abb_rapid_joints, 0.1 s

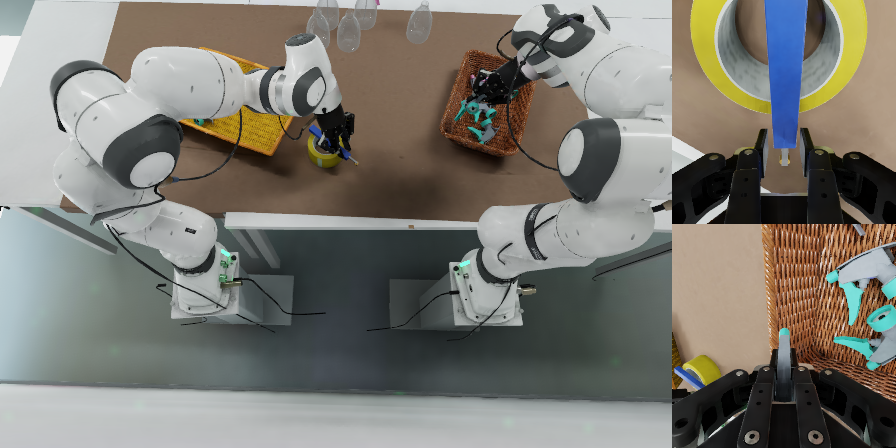R joints -12 -14 5 -143 38 122 -11, 439 -350 127, 3 52 -85, -30 -81 -50, 13. L joints -21 -3 -31 -136 -33 132 -75, 291 14 78, -26 -30 -92, 78 -62 -1, 29. Camera -278 19 1054, 33 1 -94, 3 -100 0
T_ROB_R: MoveAbsJ [-11.8,-13.9,4.9,-142.8,38.1,121.6,-10.6], vmax, fine, tool0;
T_ROB_R: g_MoveTo 13.3;
T_ROB_L: MoveAbsJ [-21.2,-3.0,-31.0,-136.5,-33.4,132.4,-74.6], vmax, fine, tool0;
T_ROB_L: g_MoveTo 29.1;

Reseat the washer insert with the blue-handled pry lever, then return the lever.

T_ROB_R: MoveAbsJ [-11.5,-8.5,5.6,-145.1,38.1,129.5,-16.3], vmax, fine, tool0;
T_ROB_R: g_MoveTo 0.4;
T_ROB_L: MoveAbsJ [-21.1,-4.3,-31.0,-138.0,-34.7,133.1,-73.1], vmax, fine, tool0;
T_ROB_L: g_MoveTo 40.4;
